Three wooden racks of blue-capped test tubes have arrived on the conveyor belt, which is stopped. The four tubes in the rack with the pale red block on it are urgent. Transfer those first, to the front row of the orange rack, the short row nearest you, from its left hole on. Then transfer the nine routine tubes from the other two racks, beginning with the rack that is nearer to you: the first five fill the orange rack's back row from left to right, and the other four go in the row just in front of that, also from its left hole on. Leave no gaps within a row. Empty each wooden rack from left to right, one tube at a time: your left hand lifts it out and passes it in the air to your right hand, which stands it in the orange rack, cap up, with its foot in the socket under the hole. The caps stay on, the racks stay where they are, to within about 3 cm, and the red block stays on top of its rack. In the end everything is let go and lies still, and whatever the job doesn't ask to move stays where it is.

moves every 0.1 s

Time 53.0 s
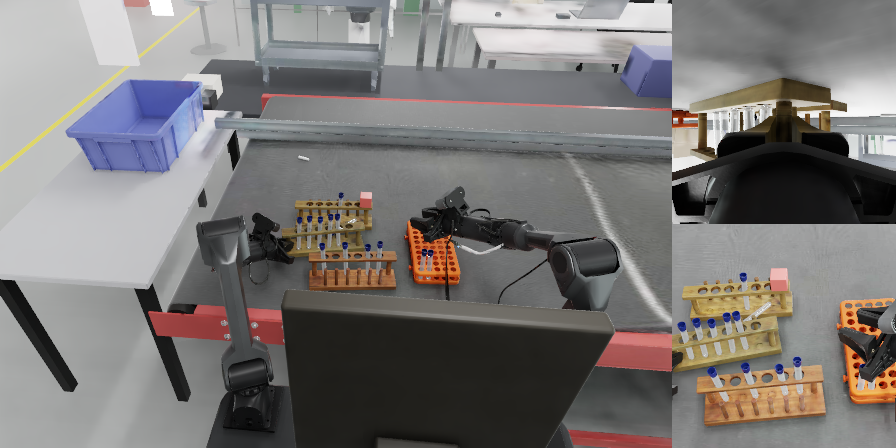C538 R552682484429530563434501425031 L465722503558541570422501563014

L501499493
L501499495
L501499497
L501499497
L501499497
L501499497
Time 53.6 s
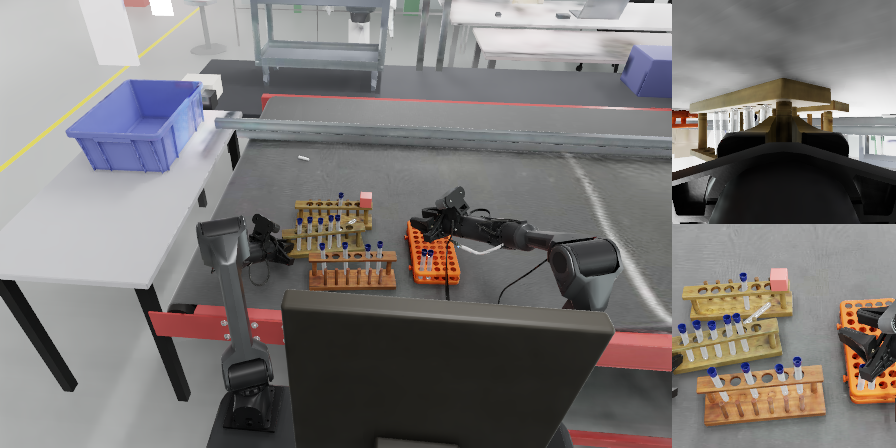C538 R552682484429530563434501425031 L466722502558541570423501563014

L501499498
hold
hold
hold
hold
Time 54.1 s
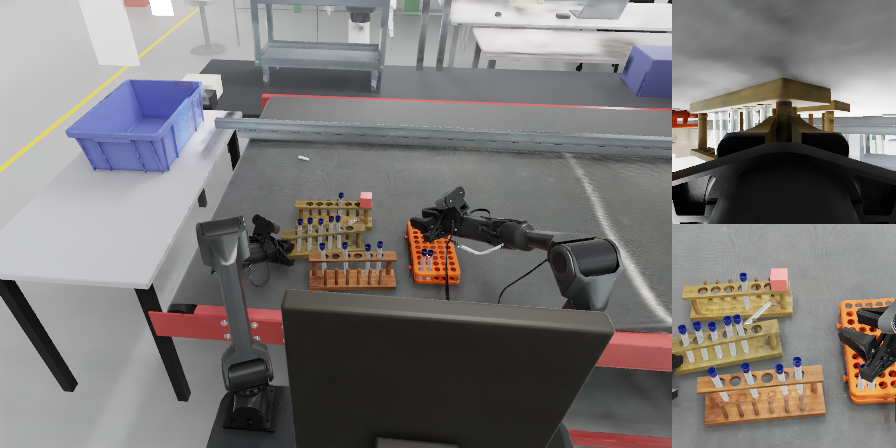C538 R552682484429530563434501425031 L466722502558541570423501563014

hold
hold
hold
L500500499
L501500497
L501500496
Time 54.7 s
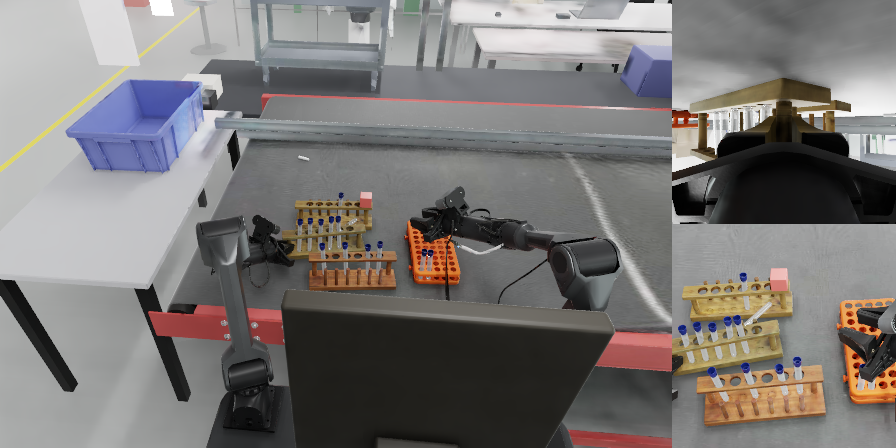C538 R552682484429530563434501425031 L466722501558541570423500563014

L500501495
L500501497
hold
hold
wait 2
L499502500
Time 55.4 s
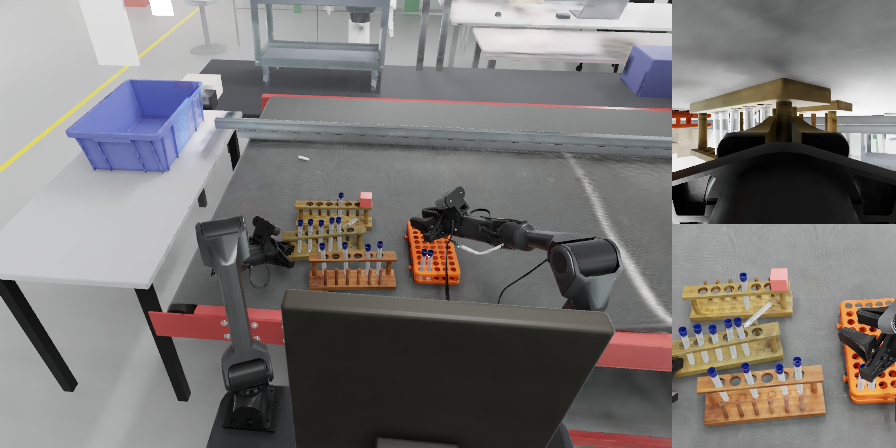C538 R552682484429530563434501425031 L466722500558541570423500564014

L500502500500499500517
L500502500500499500517
L499502500500499500511
L500502500
L500502499
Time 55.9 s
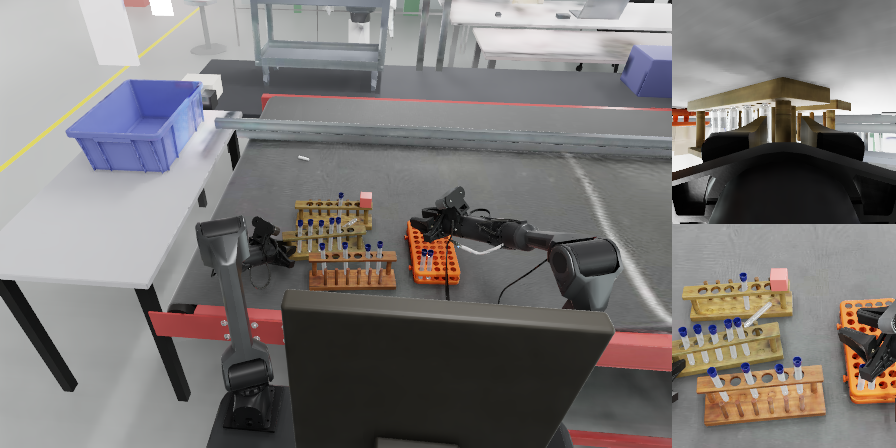C538 R552682484429530563434501425031 L466722500558540571422501563030

L500502499
hold
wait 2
L494500493
L489500487
L484490481500498500500
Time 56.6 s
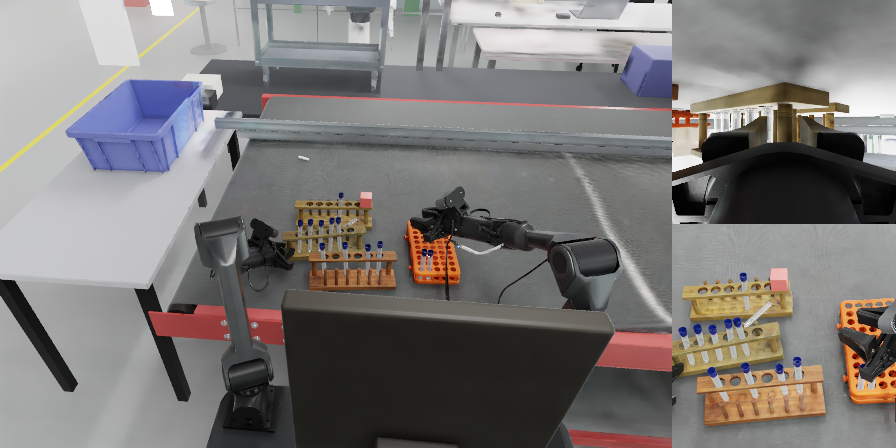C538 R552682484429530563434501425031 L464722497557541571421501562030

L482480479501497499500
L486463482503493498500
L490452485504489496500
L493455489504489496500
L492464493502489496500
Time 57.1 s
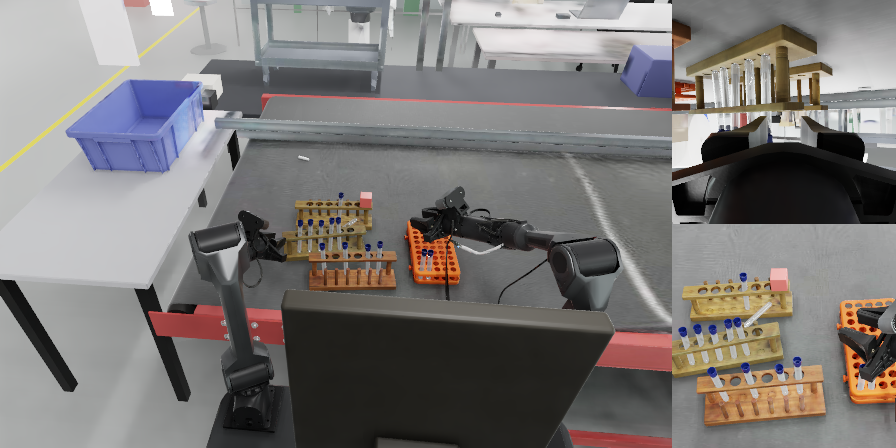C538 R552682484429530563434501425031 L460705491550534580416498554030

L485481504500489499500
L479493514499488501500
L471499524499486504500
L465498531501484505500
L467498530501486505500
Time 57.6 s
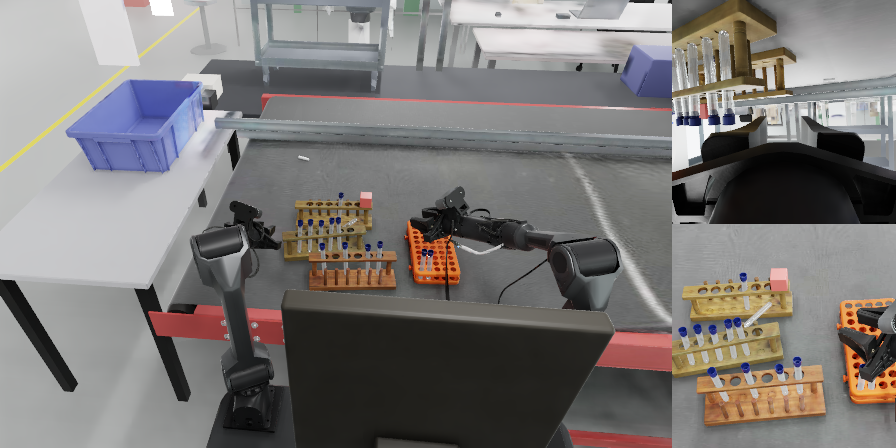C538 R552682484429530563434501425032 L451699497535534588408493539030

L466500530500485506500
L464500530499484506500
L466500528499485506500
L464499527498484505470
L462498527498483505470
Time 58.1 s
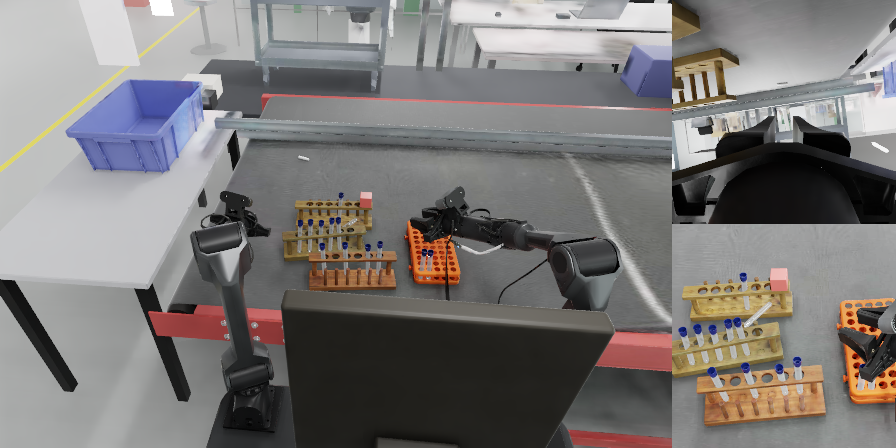C538 R552682484429530563434501425032 L437698507513535593403486519008

L466498524498485505485
L465498523496484504500
L463498523495482504500
L470498519496486503500
L471500518494485501500
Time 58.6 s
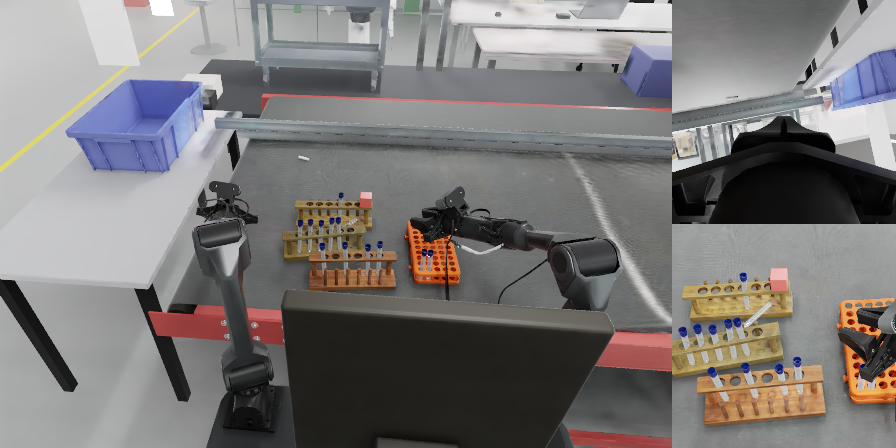C538 R552682484429530563434501425032 L423698515490540591402482497000

L470500518492483500500
L474502518489483497500
L480505516486484495500
L493508514485488491500
L502509512484491489500
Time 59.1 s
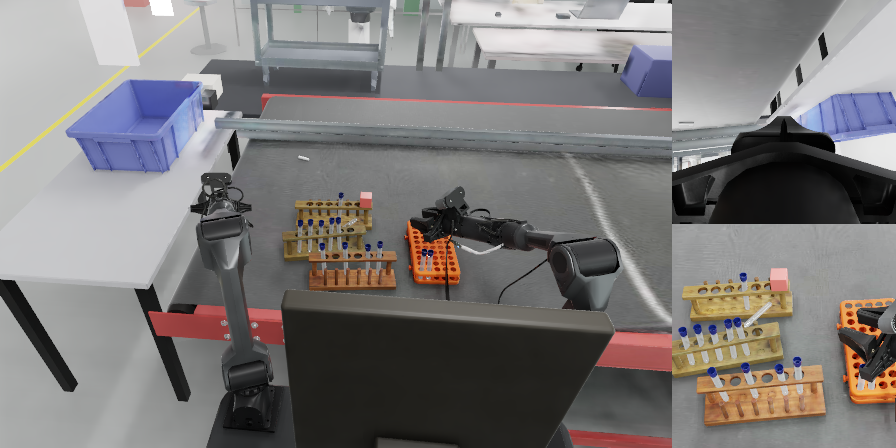C538 R552682484429530563434501425032 L415702521474557578403489477000

L516508510484497487500
L526506509485500486500
L536503508486505485500
L541500507487508485500
L545497504489511486500
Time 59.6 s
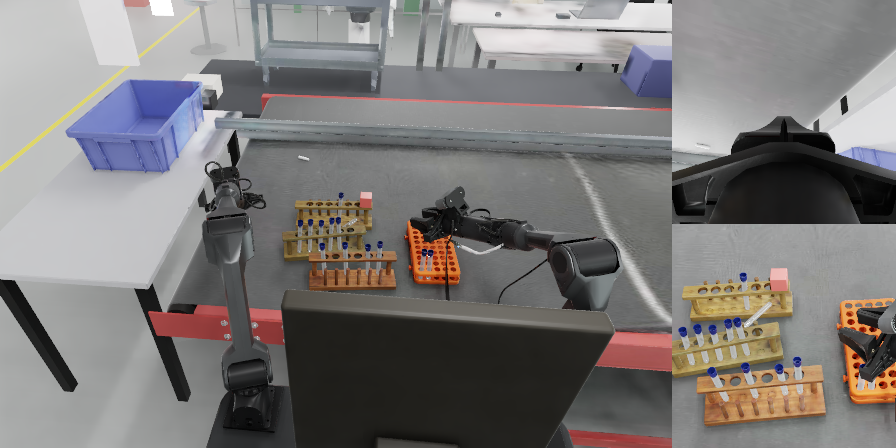C538 R552682484429530563434501425032 L427707525492576564403508478000

L546494502491513486500
L534493501494510491500
L535490499495511491500
L538488498495513490500
L534488498496512492500
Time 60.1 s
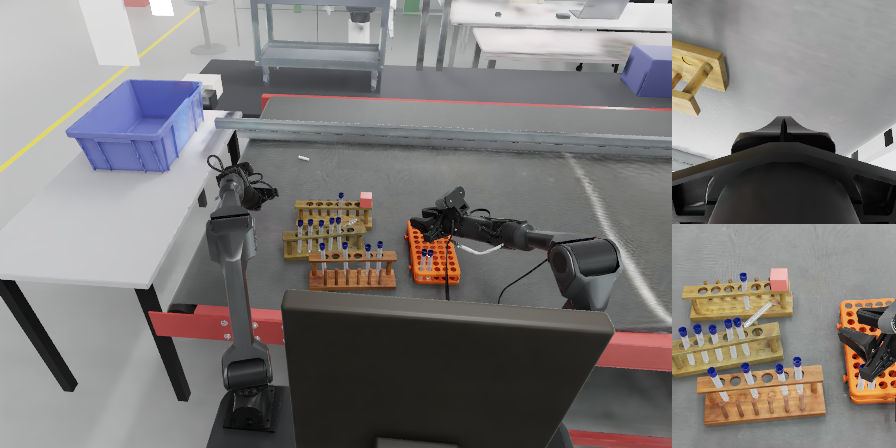C538 R552682484429530563434501425032 L442706526514580558404524490000

L537486496496513491500
L541484494496515490500
L536485493496513492500
L538482491497515491500
L542480489498516490500
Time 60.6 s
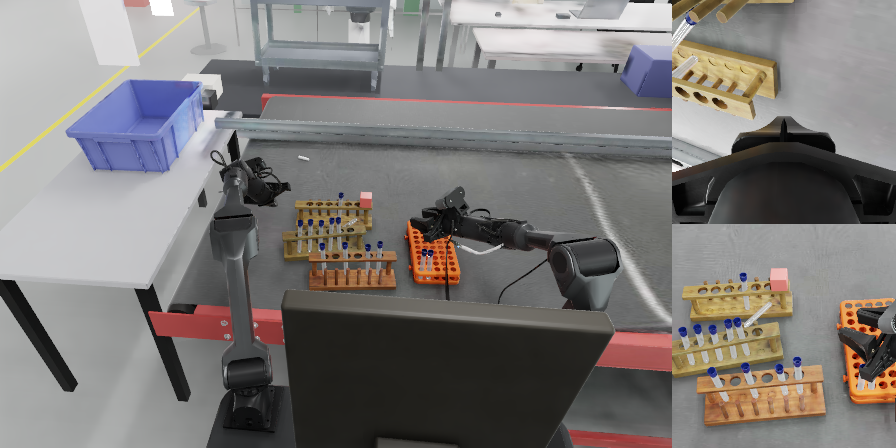C538 R552682484429530563434501425032 L455702526532579552407536503000

L536482489498515491500
L536491489498515491500
L537500490498515491500
L531515492498512494500
L524523494498508496500
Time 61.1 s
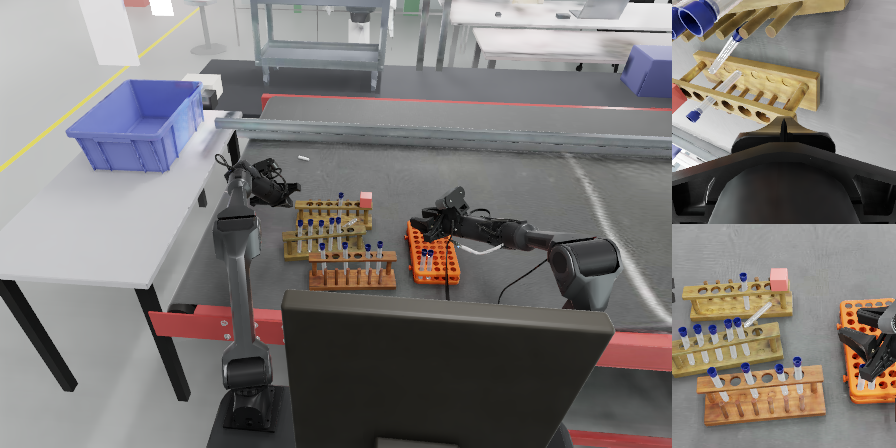C538 R552682484429530563434501425032 L466704526547575546412545516000

L517521495498505498500
L512518496499504498500
L511513496499504498500
L511510496499504498500
L511508495499503498500
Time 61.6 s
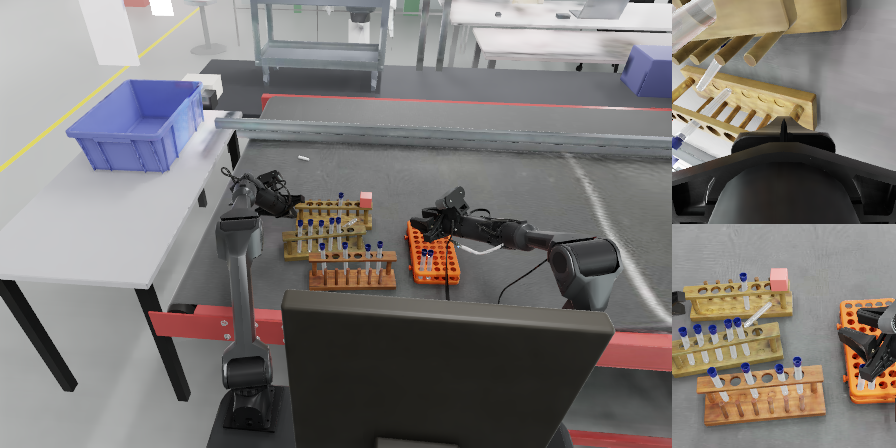C538 R552682484429530563434501425032 L468714526548575546412545517000

L511506495499503498500
L511504494499503498500
L511502494499504498500
L511502494498504498500
L511502494498504498500
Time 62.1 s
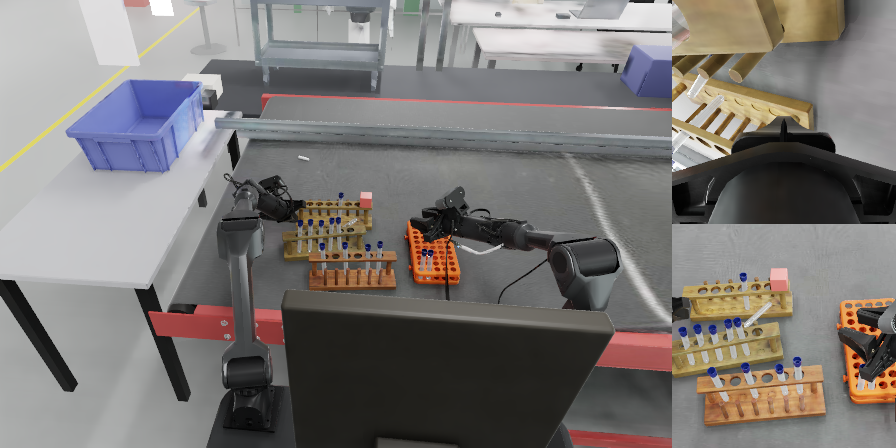C538 R552682484429530563434501425032 L468718527547575546412545517000

L511501494498504497500
L510497493499504497500
L510495493499504498500
L509493493498504498500
L509492493498504498500
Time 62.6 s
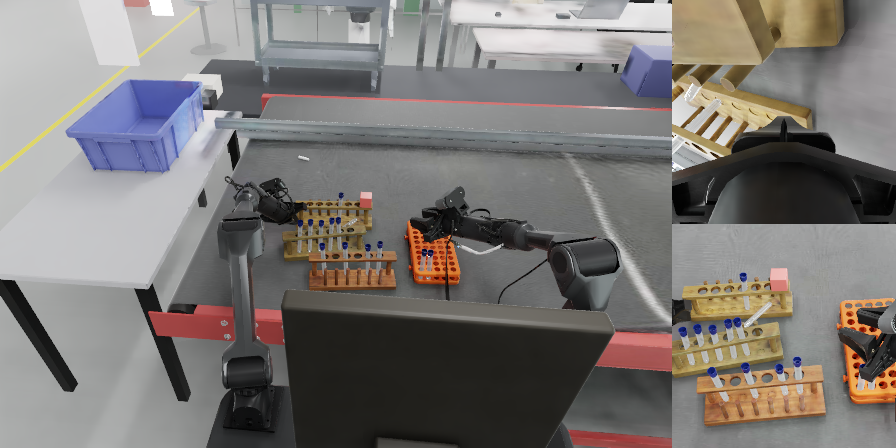C538 R552682484429530563434501425032 L469720527548575546412545517000

L509492492498504498500
L509491492498504498500
L508491493499503498500
L506491495
L503492498
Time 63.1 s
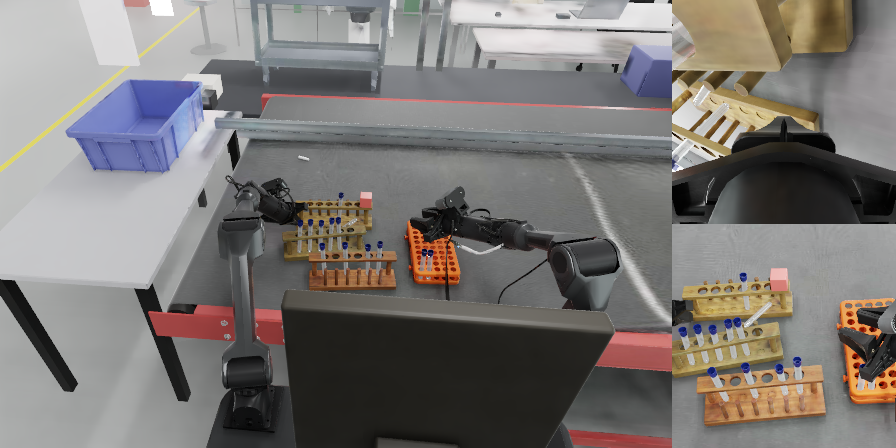C538 R552682484429530563434501425032 L471719526550575544413547518000

L502495498
L501499499
hold
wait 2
L501504500
L501507501
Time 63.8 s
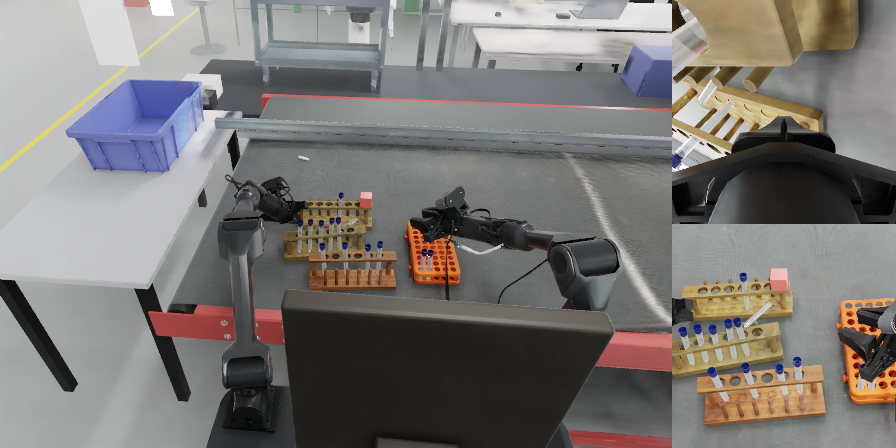C538 R552682484429530563434501425032 L471718525550574544414547518000

L501508501
L501510502
L500512503
L500513504
L500515504
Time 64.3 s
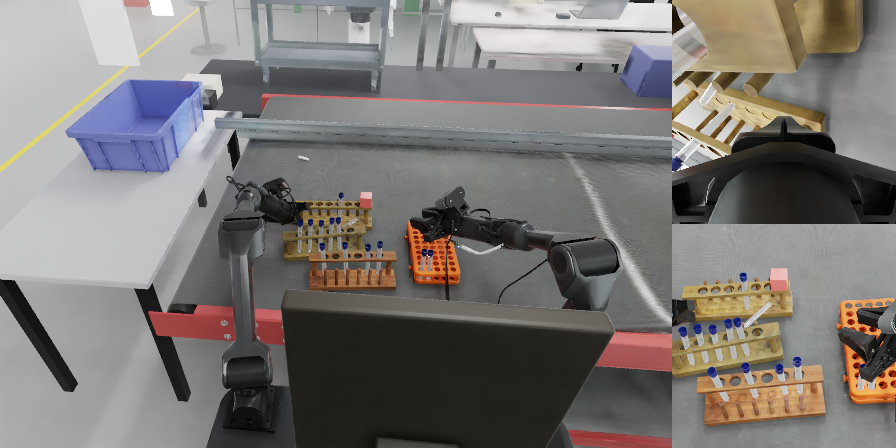C538 R552682484429530563434501425032 L472719525551574544414548519000

L500516504
L499515504
L499516504
L499516504
L500515504
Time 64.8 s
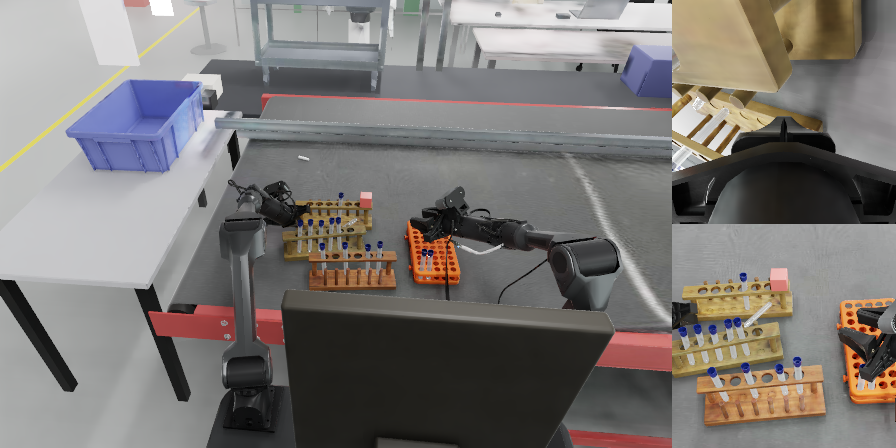C538 R552682484429530563434501425032 L472722526551574544414548519000

L500515504
L500515504
L500514504500500501500
L499512506
L499511508
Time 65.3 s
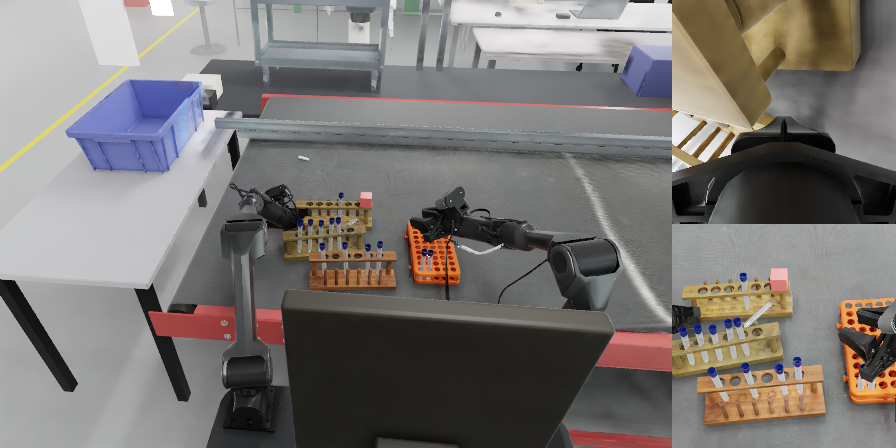C538 R552682484429530563434501425032 L473726527551574543414548519000

L499508509
L499506509
L499505510
L499504507
L499505505
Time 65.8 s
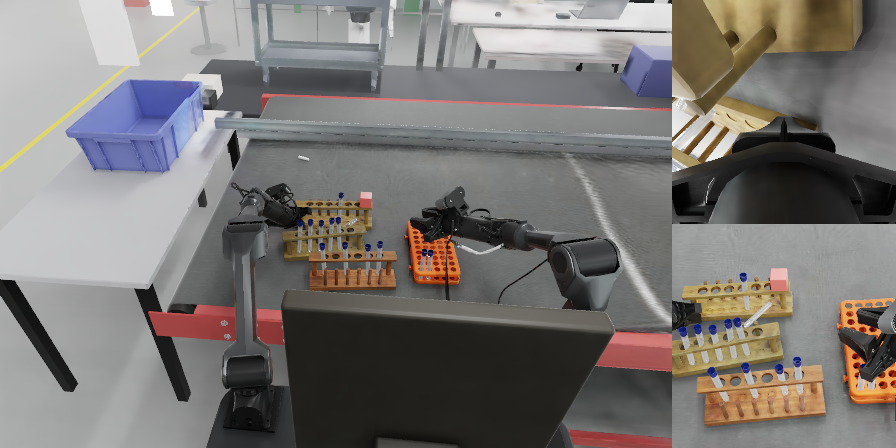C538 R552682484429530563434501425032 L473727531551574545414548519000

L499505505
L499504507
L499504507
L499505507
L499506507
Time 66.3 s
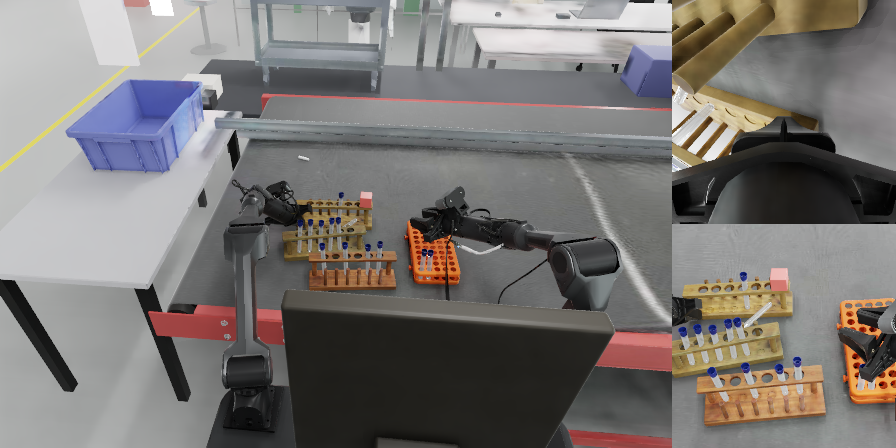C538 R552682484429530563434501425032 L473726533551574544414548519000

L498506505
L498506502
L498507500
L498507500
L498507500
L498507500
L498506500
